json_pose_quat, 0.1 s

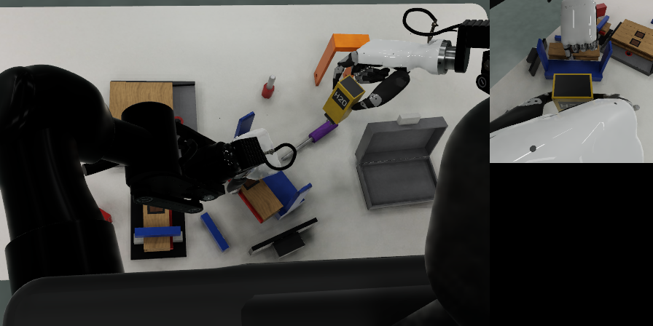R 430 -124 173, -45 62 -65, 81 59 0, 40, tips -36 116 223, -29 171 204, -40 120 159, -60 125 150, -80 130 142. L 323 38 47, -17 1 -99, 54 -83 -10, 45, tips 36 114 225, 30 175 207, 41 123 159, 61 128 151, 82 134 144. Camera 5 181 879, 39 -16 -91, -6 -99 14
{"right": {"position": [0.430, -0.124, 0.173], "rotation": [0.375, -0.413, -0.807, -0.191], "gripper": 0.040, "thumb": [-0.036, 0.116, 0.223], "index": [-0.029, 0.171, 0.204], "middle": [-0.040, 0.120, 0.159], "ring": [-0.060, 0.125, 0.150], "little": [-0.080, 0.130, 0.142]}, "left": {"position": [0.323, 0.038, 0.047], "rotation": [0.031, -0.954, -0.288, 0.079], "gripper": 0.045, "thumb": [0.036, 0.114, 0.225], "index": [0.030, 0.175, 0.207], "middle": [0.041, 0.123, 0.159], "ring": [0.061, 0.128, 0.151], "little": [0.082, 0.134, 0.144]}}

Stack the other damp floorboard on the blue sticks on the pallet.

{"right": {"rotation": [0.376, -0.413, -0.807, -0.192], "gripper": 0.000, "index": [-0.030, 0.171, 0.204]}, "left": {"position": [0.325, 0.038, 0.049], "rotation": [0.028, -0.954, -0.288, 0.076], "gripper": 0.000, "thumb": [0.036, 0.113, 0.225]}}
